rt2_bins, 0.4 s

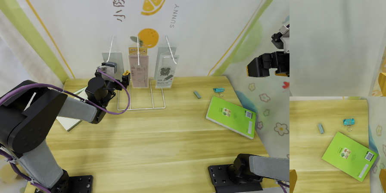R 273 -379 313, 46 -1 -89, -3 -100 0, 93. L 449 141 163, 96 -28 -1, -28 -96 -1, 93. Camera -13 54 620, 56 -7 -83, -7 -100 3

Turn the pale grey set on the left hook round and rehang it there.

0 128 128 128 128 128 128 0 128 128 127 129 129 127 73
